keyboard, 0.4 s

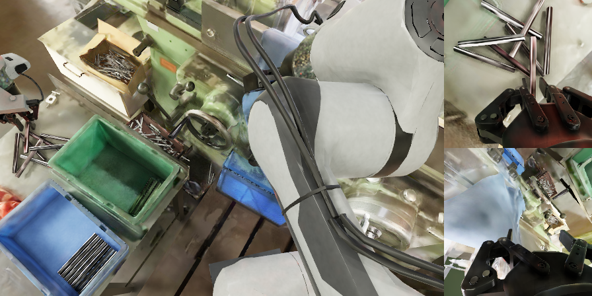R 146 447 344, -12 88 46, -97 -2 -22, 88. L -496 823 422, 4 98 -21, -98 0 -20, 29. Camera 848, 10 90 42, 99 -11 0

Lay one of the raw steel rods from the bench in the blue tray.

L> d1 r1 x2
